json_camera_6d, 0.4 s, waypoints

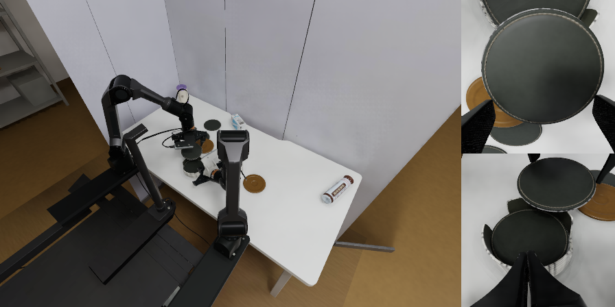R -143 78 1064, -63 -13 77, 70 -53 48, 0. L -198 -44 1133, -5 55 83, -99 10 -13, 94. Camera 890, 0 -67 -74
{"right": {"position": [-0.143, 0.078, 1.064], "rotation": [-0.344, -0.840, -0.419, 0.700, -0.527, 0.482], "gripper": 0.000}, "left": {"position": [-0.198, -0.044, 1.133], "rotation": [0.159, 0.826, -0.542, -0.986, 0.104, -0.131], "gripper": 0.094}}

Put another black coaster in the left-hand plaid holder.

{"right": {"position": [-0.143, 0.078, 1.064], "rotation": [-0.344, -0.840, -0.419, 0.700, -0.527, 0.482], "gripper": 0.000}, "left": {"position": [-0.192, -0.028, 1.119], "rotation": [0.125, 0.850, -0.511, -0.992, 0.090, -0.094], "gripper": 0.080}}
